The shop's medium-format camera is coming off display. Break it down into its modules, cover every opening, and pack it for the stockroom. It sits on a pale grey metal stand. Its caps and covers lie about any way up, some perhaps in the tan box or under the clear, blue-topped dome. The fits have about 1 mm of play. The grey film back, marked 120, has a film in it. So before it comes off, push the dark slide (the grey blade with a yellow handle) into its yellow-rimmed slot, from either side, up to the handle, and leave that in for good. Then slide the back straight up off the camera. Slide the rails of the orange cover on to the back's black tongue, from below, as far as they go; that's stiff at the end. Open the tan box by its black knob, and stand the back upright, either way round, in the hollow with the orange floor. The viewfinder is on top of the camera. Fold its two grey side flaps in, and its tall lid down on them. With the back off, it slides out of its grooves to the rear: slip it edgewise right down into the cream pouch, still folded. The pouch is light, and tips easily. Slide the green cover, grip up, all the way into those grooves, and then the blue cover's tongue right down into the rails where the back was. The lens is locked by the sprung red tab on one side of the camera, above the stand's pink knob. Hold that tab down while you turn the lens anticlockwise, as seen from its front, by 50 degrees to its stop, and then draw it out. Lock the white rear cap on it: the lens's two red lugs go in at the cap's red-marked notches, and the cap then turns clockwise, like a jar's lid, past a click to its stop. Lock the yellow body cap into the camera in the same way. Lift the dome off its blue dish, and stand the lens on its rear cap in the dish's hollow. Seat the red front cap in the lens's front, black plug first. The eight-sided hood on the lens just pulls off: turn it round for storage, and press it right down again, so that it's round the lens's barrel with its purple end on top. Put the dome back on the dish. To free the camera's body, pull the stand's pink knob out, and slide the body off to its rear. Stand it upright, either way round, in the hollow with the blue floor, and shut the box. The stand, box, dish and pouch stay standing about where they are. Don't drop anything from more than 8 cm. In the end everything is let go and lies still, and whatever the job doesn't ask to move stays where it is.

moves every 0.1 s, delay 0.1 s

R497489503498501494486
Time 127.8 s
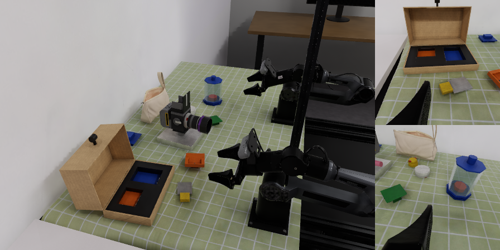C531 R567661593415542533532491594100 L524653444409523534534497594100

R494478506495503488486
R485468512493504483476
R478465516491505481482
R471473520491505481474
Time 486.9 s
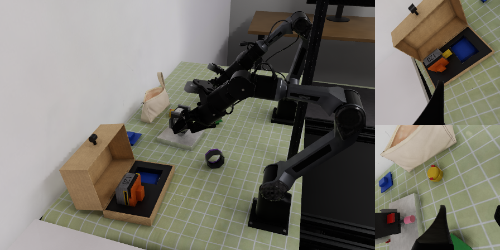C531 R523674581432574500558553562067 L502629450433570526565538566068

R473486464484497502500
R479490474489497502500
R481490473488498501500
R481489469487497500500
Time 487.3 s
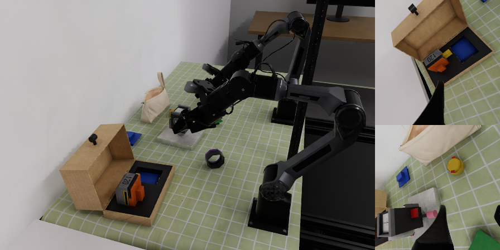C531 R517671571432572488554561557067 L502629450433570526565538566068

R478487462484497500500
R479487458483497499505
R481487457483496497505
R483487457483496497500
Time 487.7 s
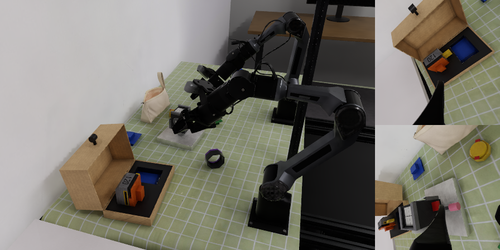C531 R513669560433570476553569550069 L502629450433570526565538566068

R486488456484496495500
R489488456485495494500
R490488457485496494500
R493489456485496492500
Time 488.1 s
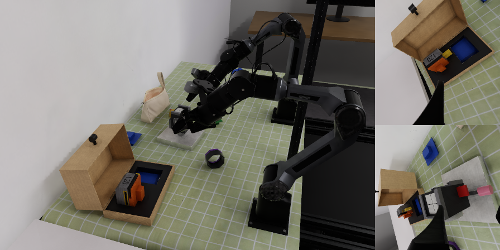C531 R509665543439567458555574538071 L502629450433570526565538566068

R495490455485495491500
R496490457486495491500
R499491457487495490506
R501491456488495489506
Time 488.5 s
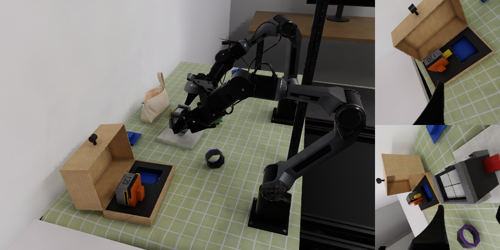C531 R509662528448565445561574530072 L502629450433570526565538566068

R502492459489496488500
R505493459489496487500
R507493459490495486500
R507493462491496487500
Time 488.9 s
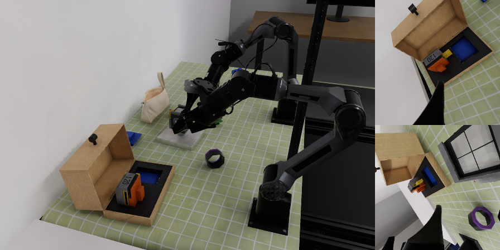C531 R512660514460564434569568525077 L502629450433570526565538566068

R510494461492495485500
R513495461493495484500
R512495465494496485500
R515496465496496484505
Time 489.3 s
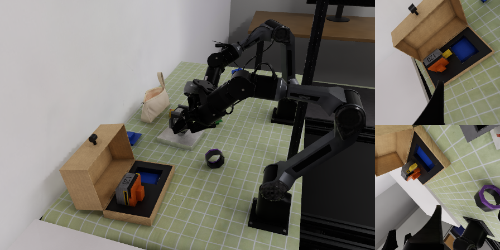C531 R517659501475564427578558524077 L502629450433570526565538566068

R517496464497496482505
R516497469497496484500
R514507478502499483500
R511516486506501481500
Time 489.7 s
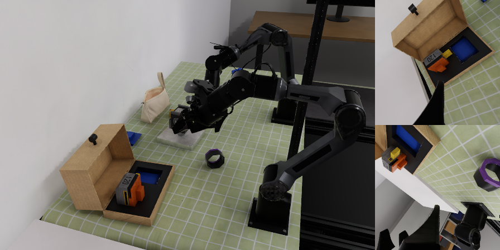C531 R524657491490564424586544526081 L502629450433570526565538566068

R508524493511504480500
R508527498513505479500
R504518499509504486500
R503516501509505488500
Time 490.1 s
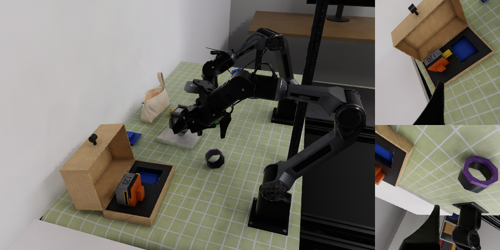C531 R528664488503573432594521527081 L502629450433570526565538566068

R501515501509505490500
R500516502510505489500
R500511501507504492500
R499509502506504494500
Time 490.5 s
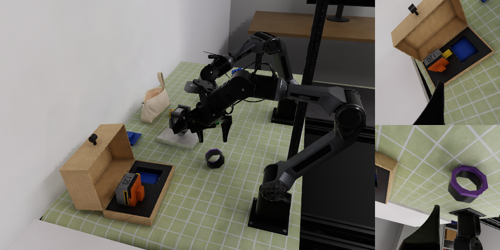C531 R530669489509579439597508525081 L502629450433570526565538566068

R498507502506504496500
R497507502506504496500
R497508503506504496500
R497508503505504495500
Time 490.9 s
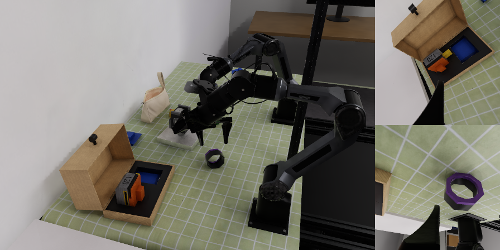C531 R530672490511582445598501522081 L502629450433570526565538566068

R497508503505504495500
R497506502504503496500
R497503500503502498500
R497500499
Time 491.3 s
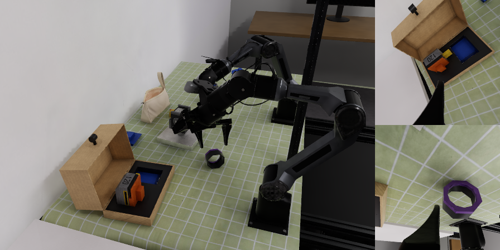C531 R531675491514585449598496519081 L502629450433570526565538566068

R497499499
R496499499
R496499499
R496499499
R496499499
R496499499
R496499499
R497499499
R497499499
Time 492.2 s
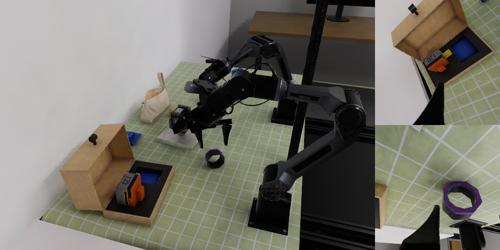C531 R531675491514585449598495519081 L502629450433570526565538566068

R497499499
R497499500
R498499500
R498500500
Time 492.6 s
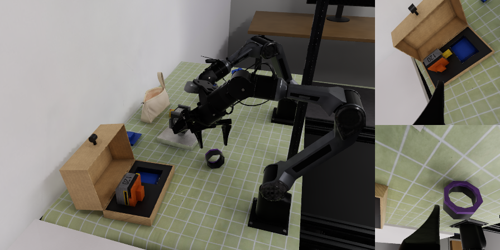C531 R530675491514585449598495519081 L502629450433570526565538566068

R498500500
R498499500
R498500499
R498500499
R498499500
R498499500
R498499500
R498500500
R498499500
R498499499
R499507495
R499514491
R500518489
R499514490
R498511491
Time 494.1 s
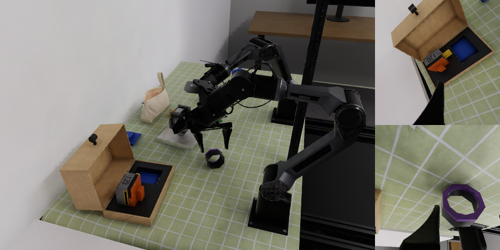C531 R531678490515585450598494519081 L502629450433570526565538566068

R498510492
R499510493
R499509493
R499506495
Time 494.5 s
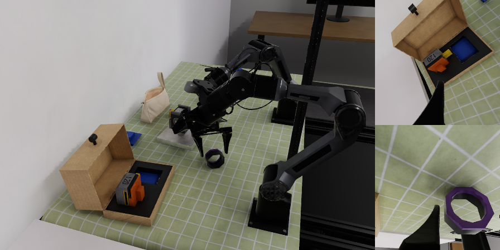C531 R531681487514586450598494519081 L502629450433570526565538566068

R499507495
R499508495
R499508495
R500506496
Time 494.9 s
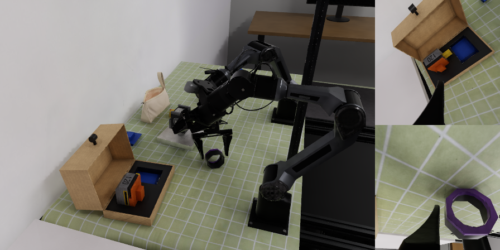C531 R531683486515586450598494518081 L502629450433570526565538566068

R500504497
R499503498
R499502498
R499502498
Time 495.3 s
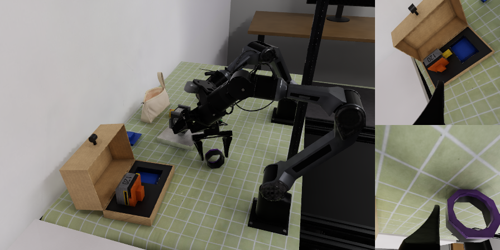C531 R531684485514586450598494518081 L502629450433570526565538566068

R499502498
R499502498
R499502498
R499502499
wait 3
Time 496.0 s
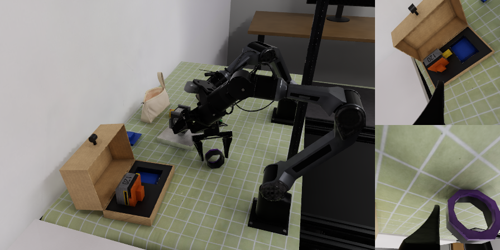C531 R531684485514585450598495518081 L502629450433570526565538566068

R500500501501500500460
R500500500501500500460
R500500500501500500460
R500500500501500500460
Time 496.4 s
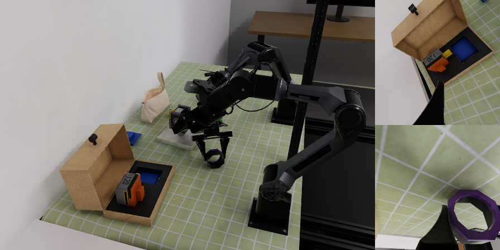C531 R531684485514585450598495518062 L502629450433570526565538566068

R499500500501500501460
R499500500501500501460
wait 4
R500488500
R500477500
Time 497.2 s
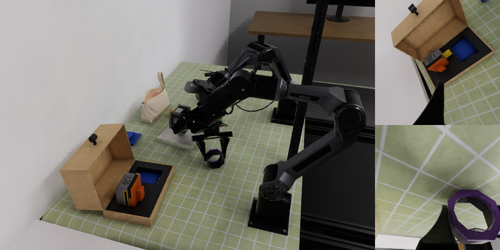C531 R531684485514585450598495518062 L502629450433570526565538566068

R498464502499500503490
R496452504496500505490
R492439509493500512490
R488432515491500518490
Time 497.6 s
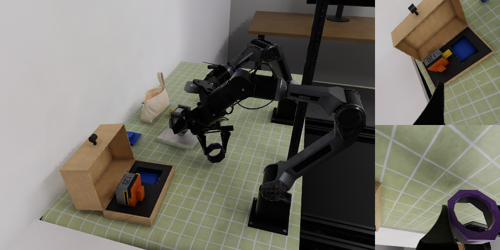C531 R531676485511586450598498519062 L502629450433570526565538566068

R485432524491500522490
R483437529492500525490
R481445532494500526490
R482451534495501526490
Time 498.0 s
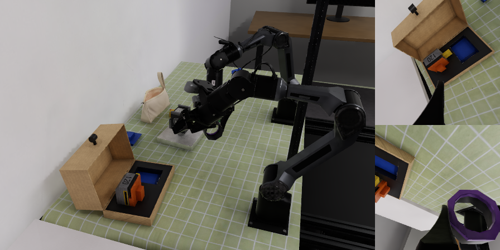C531 R528658490496582443597518519062 L502629450433570526565538566068

R481458538497501526490
R481463541499501527490
R480469542501501527490
R481473543503502526490
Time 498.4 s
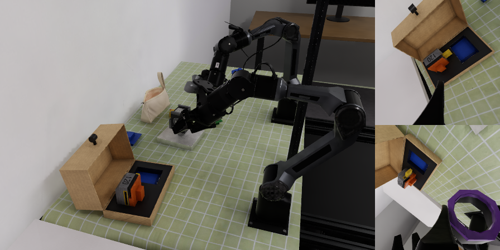C531 R522646503472576441587547519062 L502629450433570526565538566068

R485480531502502519490
R486484533504502518490
R485486537506503519490
R487487533505503517490
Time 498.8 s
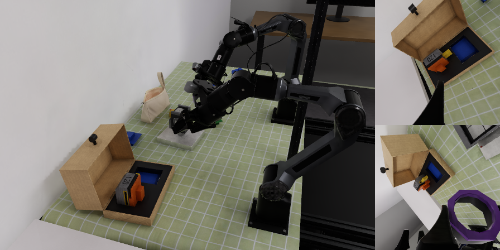C531 R518642512458571444577561520062 L502629450433570526565538566068

R487489536507503517490
R487491540509503518490
R488492536508503516490
R488493539510503516490
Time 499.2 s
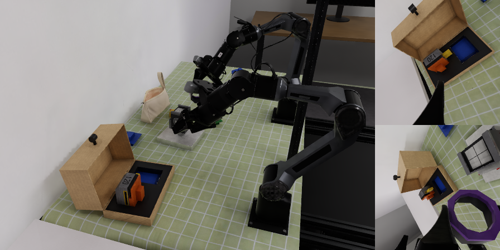C531 R514642524444567452565572525062 L502629450433570526565538566068

R489495542511504516490
R491495538510504514490
R491496540512504514490
R492498543513504514490
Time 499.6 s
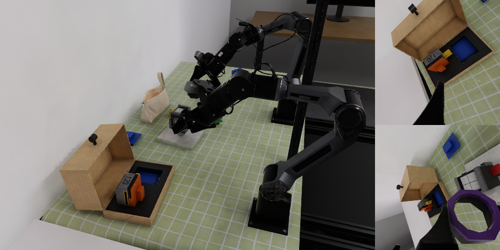C531 R511644535435564460556577531062 L502629450433570526565538566068

R493498540513504512490
R495499542514505511490
R496500544515505511490
R497500542515505510490
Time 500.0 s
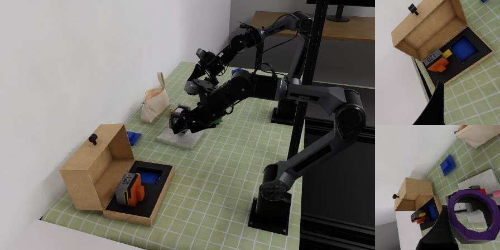C531 R509646546427562470550577539062 L502629450433570526565538566068

R499502544517504510490
R501502545518505509490
R501501541516504508490
R503502542517505507490
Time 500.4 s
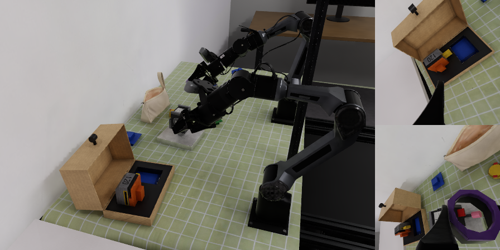C531 R509650561421560485545572552062 L502629450433570526565538566068

R505504545519505506490
R505503541516505505490
R507503542518505504490
R509504543520505504490
